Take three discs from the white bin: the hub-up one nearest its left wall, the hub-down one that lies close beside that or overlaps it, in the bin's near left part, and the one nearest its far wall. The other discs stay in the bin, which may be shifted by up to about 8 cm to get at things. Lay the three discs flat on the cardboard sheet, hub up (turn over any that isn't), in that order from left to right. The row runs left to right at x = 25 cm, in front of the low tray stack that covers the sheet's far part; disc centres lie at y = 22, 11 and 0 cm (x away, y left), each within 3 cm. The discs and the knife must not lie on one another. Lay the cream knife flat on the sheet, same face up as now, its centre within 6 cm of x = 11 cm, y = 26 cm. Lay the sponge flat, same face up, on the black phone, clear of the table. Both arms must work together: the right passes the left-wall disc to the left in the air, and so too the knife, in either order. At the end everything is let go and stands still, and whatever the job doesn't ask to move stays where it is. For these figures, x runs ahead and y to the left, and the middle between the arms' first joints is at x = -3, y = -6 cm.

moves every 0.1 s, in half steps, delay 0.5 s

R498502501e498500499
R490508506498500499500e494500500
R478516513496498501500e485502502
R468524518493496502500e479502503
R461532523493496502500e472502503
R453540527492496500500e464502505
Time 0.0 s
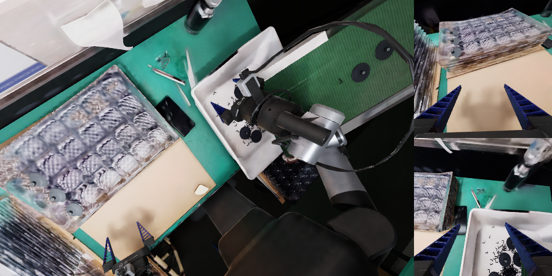C613 R568635266458581541571500571104e647608226 L489667145470558575593501536103e533585045

R449548528492496500500e457500505
R447554529492496500500e455500505
R449560528492494498500e451498504
R449564528492494498500e449496503
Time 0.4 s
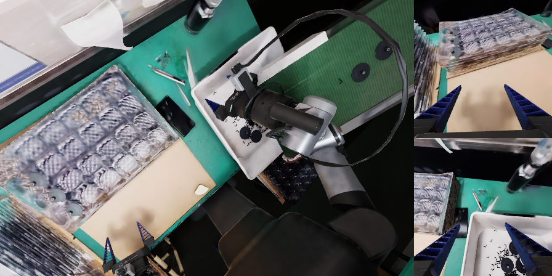C613 R563638269457582538569503572104e644608227 L489667145470558575593501536103e533585045

R450568526495494497500e448494503
R455570521495494495500e448492501
R462570519497494495500e449490499
R469570516500494494500e451490497
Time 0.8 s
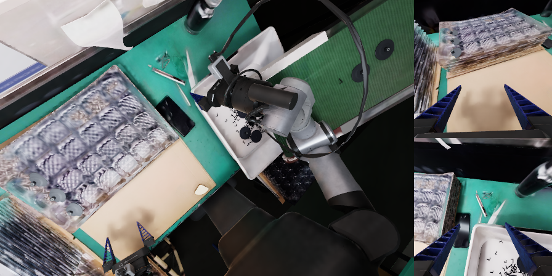C613 R553648274455584531566507575104e636608227 L489667145470558575593501536103e533585045

R476568514500494492500e449488497
R480562511500492492500e452486495
R487556511502494492500e458486495
R494550509502496492500e462488494
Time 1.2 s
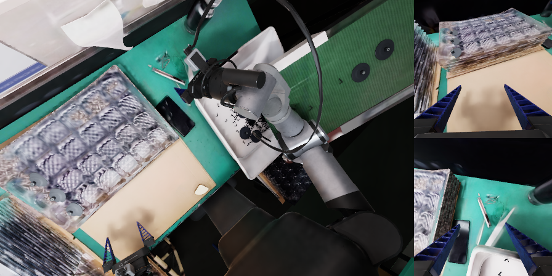C613 R542661279455586526562508578104e625607228 L489667145470558575593501536103e533585045

R497540505502494492500e468490496
R501532504504496493500e474490495
R501522504503498495500e482494497
R501514502e488496497
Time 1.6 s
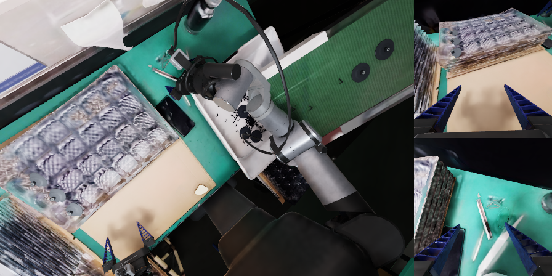C613 R537674282458587525558505581104e615604227 L489667145470558575593501536103e533585045

R499504502e494498498
hold
hold
hold
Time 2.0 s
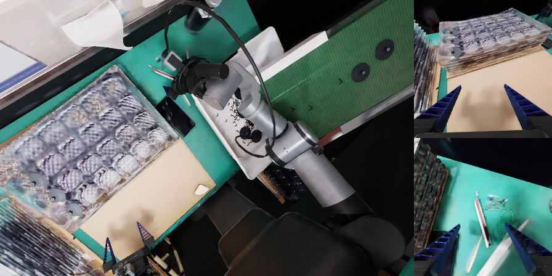C613 R537682284462589525556501583104e610602226 L489667145470558575593501536103e533585045

hold
R498502499500500500470
R498504501500500500470
R498506501500500500464
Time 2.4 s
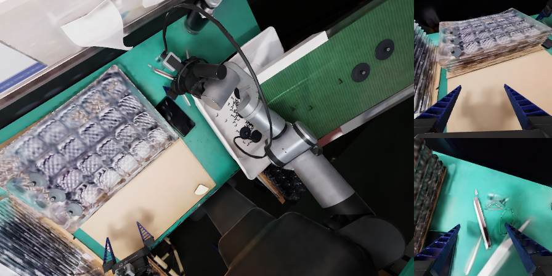C613 R537683284462589526556500583104e608602226 L489667145470558575593501536103e533585045

R498506499500500500479
R498506499500500500471
R498506501500500500481
R498508501500500500485
R498508499500500500494
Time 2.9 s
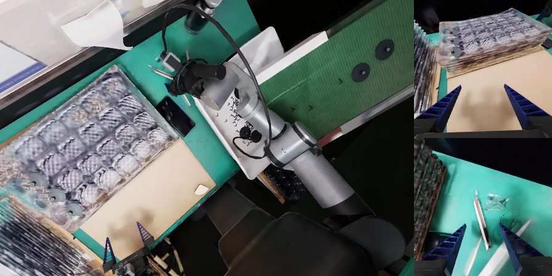C613 R537684284462589526556500583072e608602226 L489667145470558575593501536103e533585045

R498508499
R496508499
R496510499
R498510499
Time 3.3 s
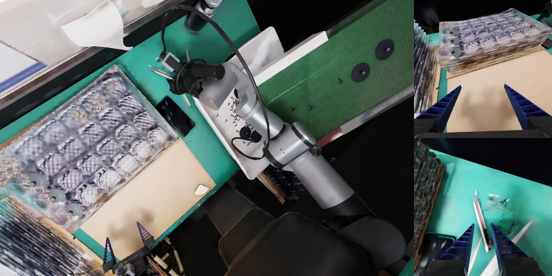C613 R536685284462589526556499583038e606601225 L489667145470558575593501536103e533585045

R498508499
R498506499
R498502499498500499465
R500500500498500499465
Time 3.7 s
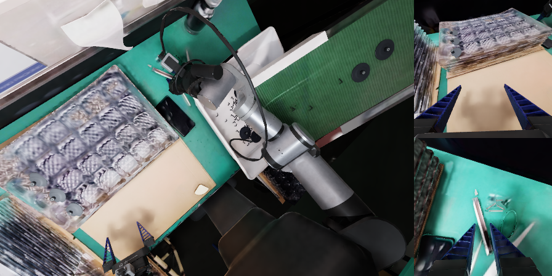C613 R536687284463589526555499583034e604601225 L489667145470558575593501536103e533585045

R498498501499500502479
R500502500499500502482
R500502500500500500482
R502500501500500500482
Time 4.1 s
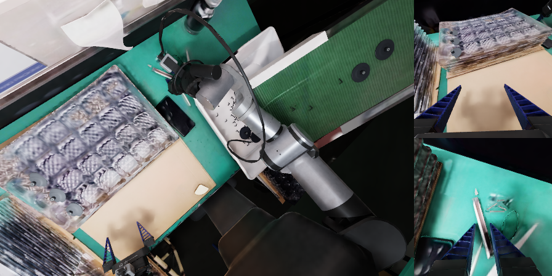C613 R535688284463589526555499583027e602600224 L489667145470558575593501536103e533585045

hold
hold
R506502502
R504502501
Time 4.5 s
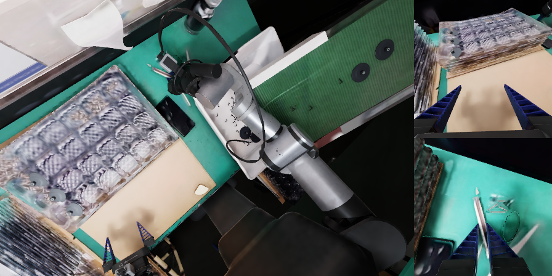C613 R535688284462589525555500583018e602599224 L489667145470558575593501536103e533585045

hold
hold
hold
hold
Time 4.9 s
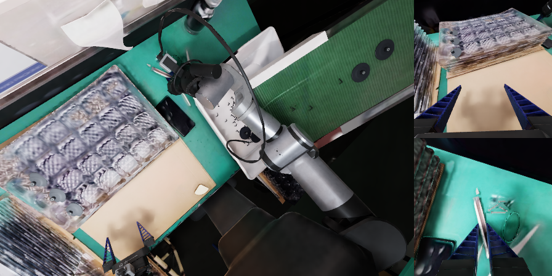C613 R535688284462589525555500584018e602599224 L489667145470558575593501536103e533585045

R494486500e501498502
R476450498499498502490e504492509
R462410494499494502490e508484517
R457388489500490500490e507478519
R467396485500490500490e506478518
R480428489502494501490e505486512
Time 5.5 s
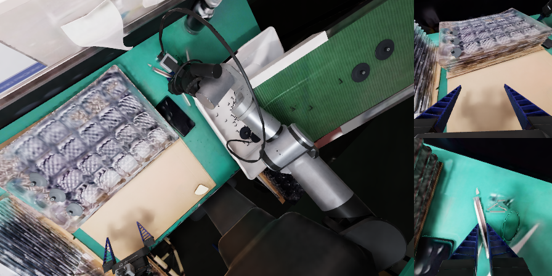C613 R535688284462589525555500583018e602599225 L489667145470558575593501536103e533585045

R495468497e503496505
R498494499
hold
hold
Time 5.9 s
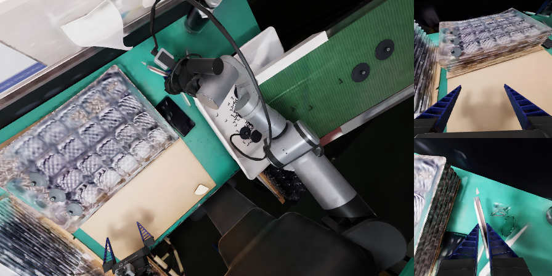C613 R529671282462590522552501586018e603596227 L489667145470558575593501536103e533585045

hold
hold
hold
hold
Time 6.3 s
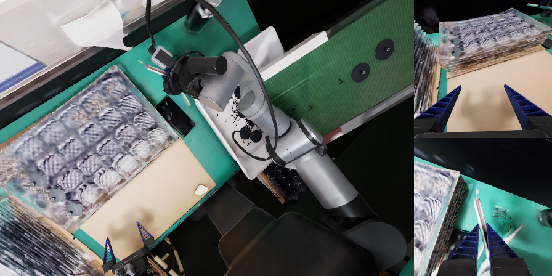C613 R527665281461589523550500586018e604595228 L489667145470558575593501536103e533585045

R486492490500494500490e496498499
R453470460506482502490e488494497
R411444414511464505490e483490495
R384430361515446504490e473484493
R384430314516432500490e464478488
R406444270518422496490e460476485
R448468244519418491490e463476484
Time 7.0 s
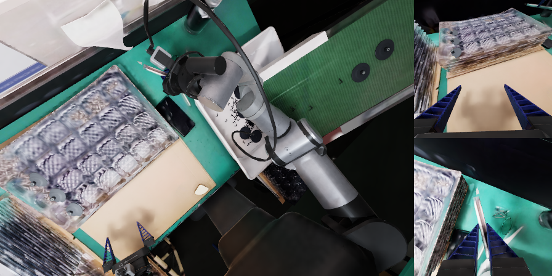C613 R525664280460589522548499588018e603594228 L489667145470558575593501536103e533585045

R499496239521416485490e463476484
R549522256520418478490e465478482
R588540296519426474490e471480484
R603544345515438475490e476482487
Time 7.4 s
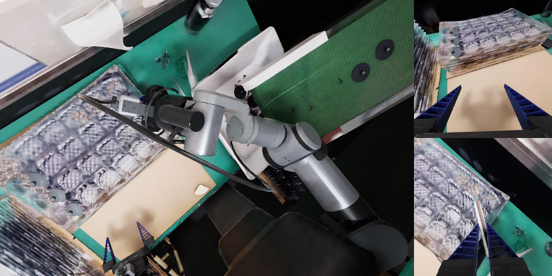C613 R503650249451586513509491599018e598591226 L489667145470558575593501536103e533585045

R596538397512454478490e486486492
R564526445510472486490e491492495
R528512479503488495490e496496499
R509504498
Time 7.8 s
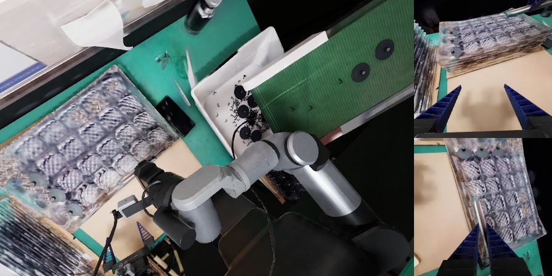C613 R505650198459591498452481586018e591587223 L489667145470558575593501536103e533585045

R503502503
R503502503
R503502503
hold
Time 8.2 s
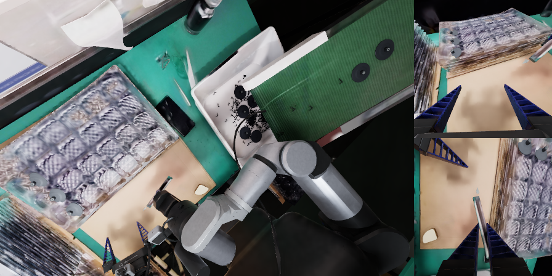C613 R520656179471596494428482567018e587584221 L489667145470558575593501536103e533585045

hold
hold
L498500499501498498500e500502500
L492502500502492494500e501506502
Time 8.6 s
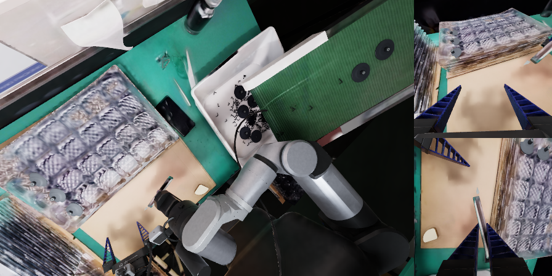C613 R521657179472596494428483567018e587584222 L489667145470558575593501536103e533585045

L484506500501486488500e503512503
L477508500501478482500e503520505
L471508500502472476500e504524507
L470508502505466472500e506530510
L470508504507460467500e507534512
L474510503508458461500e506538516
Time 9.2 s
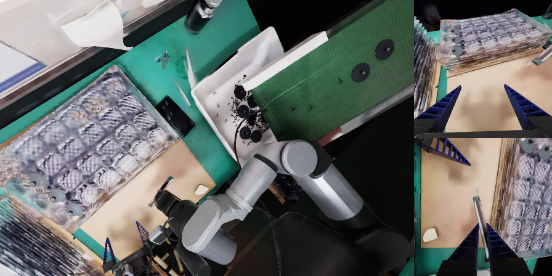C613 R521657179472596494428483567018e588584222 L488668145469559575592498540103e533585046

L478508506511454457500e506540518
L483508508510450453500e506542522
L494506513512450447500e505546526
L504502518514452446500e505546528
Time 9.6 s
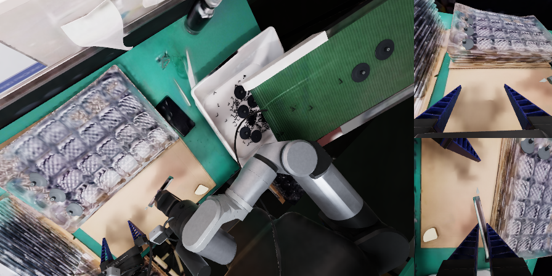C613 R521657179472596494428483567018e588584222 L482670145465564568578479559103e534591047

L511500520513452443500e506546531
L521498522512452441500e505546535
L530492529512454441500e505544536
L537486531512458441500e505542536
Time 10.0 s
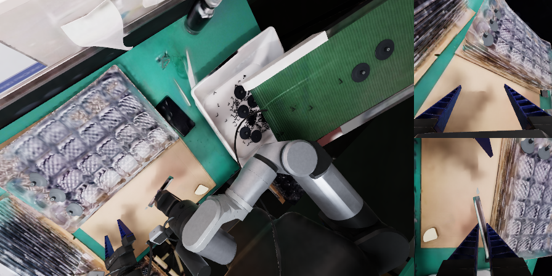C613 R521657179472596494428483567018e588584222 L479673145466572561541453578103e536599051

L543480532511464443500e504540538
L548478531509468444500e504538538
L550476530507470444500e504534540
L551472526504474447500e502532538
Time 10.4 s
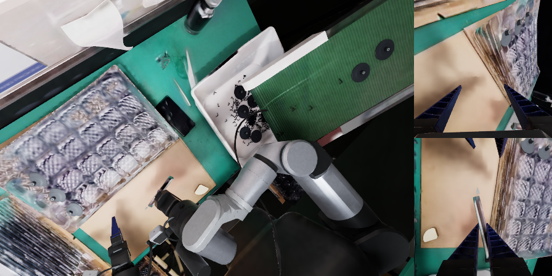C613 R521657179472596494428483567018e588584222 L484673149478579557488440579103e537608058

L550470524502480453500e503528536
L548468521503484457500e503524534
L543470518502486463500e504520530
L536474514500490469500e501516527
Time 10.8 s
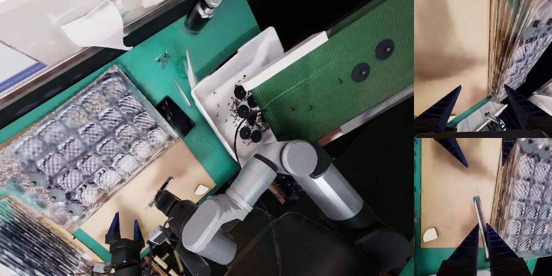C613 R521657179472596494428483567018e588584222 L492670155495581558448448568103e538615065

L530476512500494475500e500514523
L521482508501496482500e502510517
L512490503501498490500e502506509
L504498501e501502502
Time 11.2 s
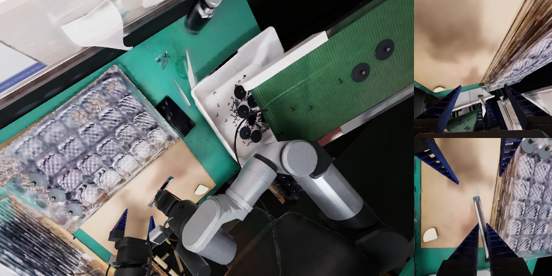C613 R521657179472596494428483567018e588584222 L505664160517578561421474555103e538621073

hold
hold
hold
hold
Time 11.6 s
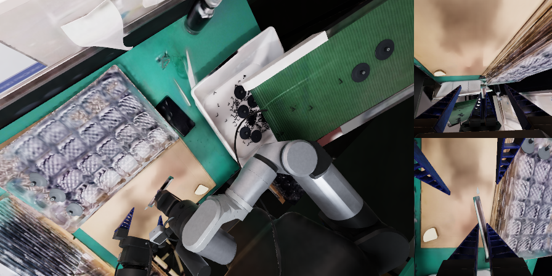C613 R521657179472596494428483567018e588584222 L510660161526574561416487552103e539624077

L508504515e502504507
L524514542e505512520
L528512551e506512524
L519504530e503508513
L504500507
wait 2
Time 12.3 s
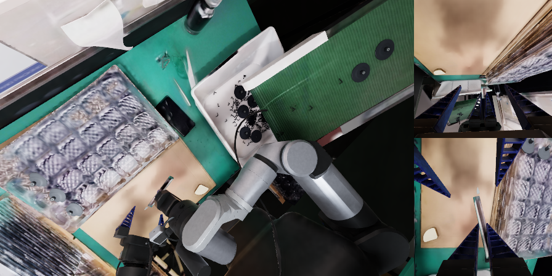C613 R521657179472596494428483567018e588584222 L512661163527574561415489551103e539624078

hold
L498500499500500500460
L498500499500500500460
L500500500500500500460
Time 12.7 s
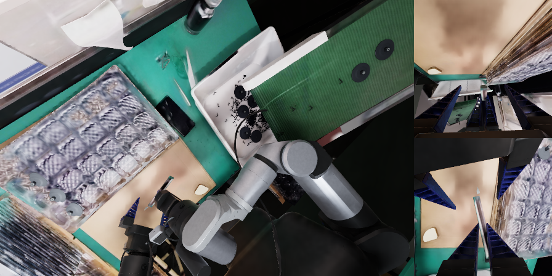C613 R521657179472596494428483567018e588584222 L515662169527574562415488552103e540626080

L500500500500500500460
L500500500500500500460
L500500500500500500460
L500500500500500500474
L500500500500500500486
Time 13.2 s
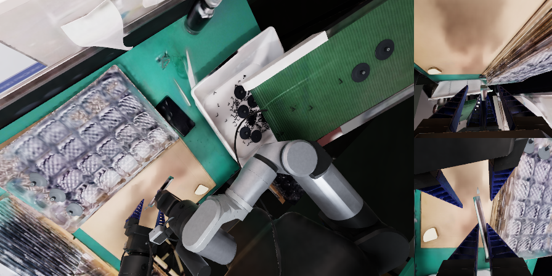C613 R521657179472596494428483567018e588584222 L515662168527574562415488552064e540626080

L500500500500500500486
L500500500500500500486
hold
hold
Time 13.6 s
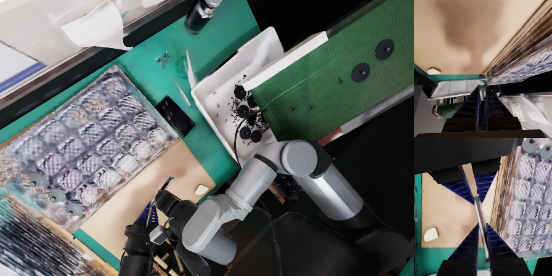C613 R521657179472596494427483567018e588584222 L514662169527574562415488551015e540626080

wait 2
R500500500502502501540
R500500500502502501540
R503500497500500500540
R504502493499498498526
R503502495499498498512
R503502495499500498505
R503502495
R504500493
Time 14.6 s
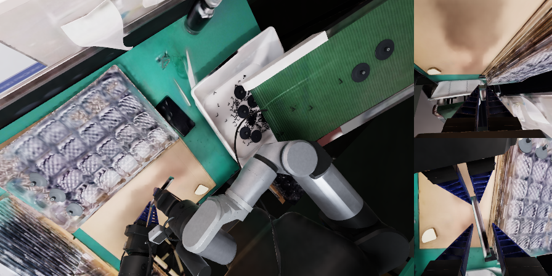C613 R521657180471596496428481567052e587584222 L514662169527574562415488551015e540626080

R506500493
R504500493
R504502493
R503502495
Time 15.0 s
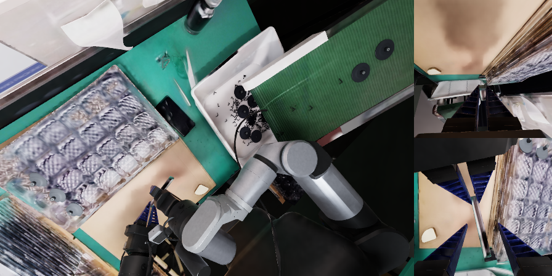C613 R521657180471596496428482567071e587584221 L514662169527574562415488551015e540626080

R503502495
R504500493
R504500493
R504502493
R504502493
R504500493
R504500493
R504502493
R504502493
R506500493
R505500495 L490520475494498500490e502492486
R503502495 L466570404482490499490e511474449
R503502495 L440616312469482500490e522446411
R503502495 L435628247461478500490e526426395
R503502495 L448600244460478502490e522424409
R505502495 L469556314470484502490e515444442
R506500493 L489520418487494501490e506476477
R503500495 L496504482
